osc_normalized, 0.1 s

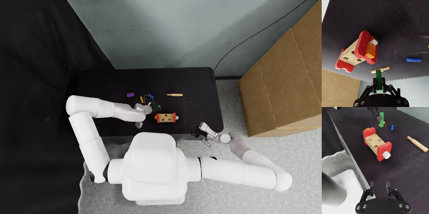R 246 -265 81, 44 70 -57, 85 -53 1, 33. L 404 -28 127, 36 -47 -80, 69 72 -11, 14. Camera 19 -23 1189, 35 -2 -94, -4 -100 1

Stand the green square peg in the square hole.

[0.000, 0.000, 0.000, 0.000, 0.000, 0.000, 0.03, 0.006, -0.013, 0.008, 0.091, -0.136, -0.225, 1.00]
